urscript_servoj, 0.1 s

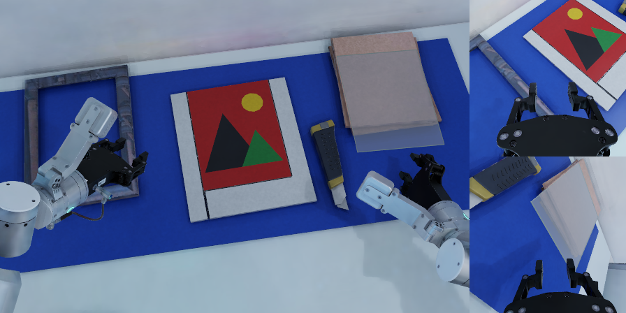R joints 11 46 -33 -107 -16 42 12, 527 -264 67, 84 1 -53, 49 -41 77, 31. L joints -29 43 23 -93 -32 44 -29, 564 208 134, 65 -50 -58, -61 -79 0, 39. Camera 88 77 1013, 46 -4 -89, -8 -100 0
servoj([0.1994, 0.8026, -0.5685, -1.8642, -0.2716, 0.7399, 0.2020]) # right
rq_move(141) # right
servoj([-0.5036, 0.7454, 0.4050, -1.6236, -0.5531, 0.7760, -0.5008]) # left
rq_move(112) # left

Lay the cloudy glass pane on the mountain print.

servoj([0.2909, 0.8291, -0.6848, -1.7994, -0.3829, 0.6956, 0.2520]) # right
rq_move(142) # right
